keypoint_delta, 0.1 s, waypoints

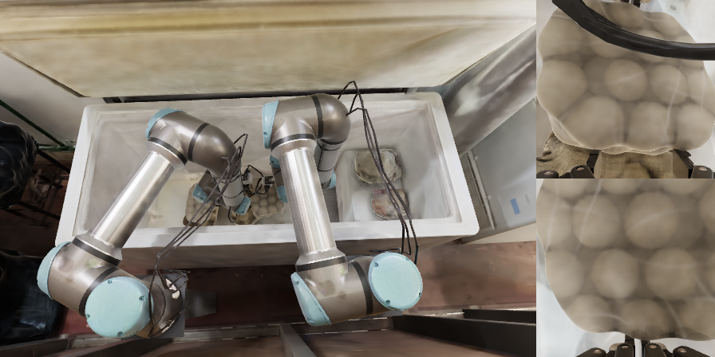R 67 1366 441, 12 98 -18, -2 18 98, 7. L -101 1383 433, 41 88 -25, -2 -27 -96, 68. Camera 1529, -1 93 36, 100 1 0

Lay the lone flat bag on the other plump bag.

R477492501496503507496501498 L487489503502501503502499504
